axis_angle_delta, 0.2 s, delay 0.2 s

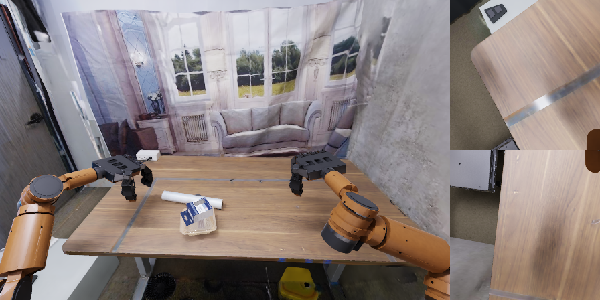R 715 -313 195, 0 1 -100, -82 57 0, 106, tips -93 -61 159, -145 -172 148, -121 -193 144, -37 -90 42, -19 -109 35. L 736 379 140, -14 0 -99, 98 15 -14, 92, tips -95 63 157, -132 160 152, -108 181 150, -37 90 42, -18 109 34. Base. Camera 87 -1 695, 88 0 -47, 0 -100 1

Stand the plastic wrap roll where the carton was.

right position: 0.0 0.0 0.0; rotation: -0.34 0.42 0.84 0.1; gripper: 10.5; thumb: 0.0 -0.1 0.0; index: 0.0 0.0 0.0; middle: -0.1 -0.1 0.0; ring: 0.0 0.0 0.0; little: 0.0 0.0 0.0
left position: 0.0 0.0 0.0; rotation: -0.01 -0.64 -0.77 0.2; gripper: 9.1; thumb: 0.0 0.0 0.0; index: 0.0 0.0 0.0; middle: 0.0 0.0 0.0; ring: 0.0 0.0 0.0; little: 0.0 0.0 0.0
base: 0.6 -0.6 -2.2
